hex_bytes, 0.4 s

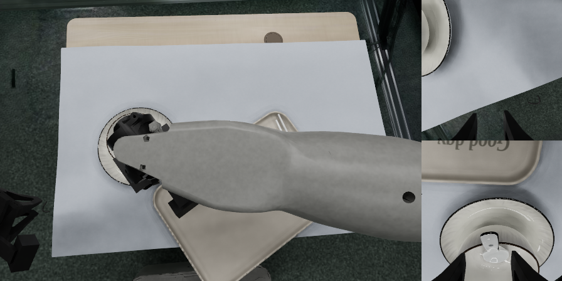R -67 547 80, -4 100 6, -80 1 -59, 38. L -278 539 -3, 33 92 20, -41 33 -85, 22. Camera 671, 7 97 22, 100 -7 0

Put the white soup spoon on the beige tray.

7EC80D8937E97FA80C8E5800800800800800800BFF
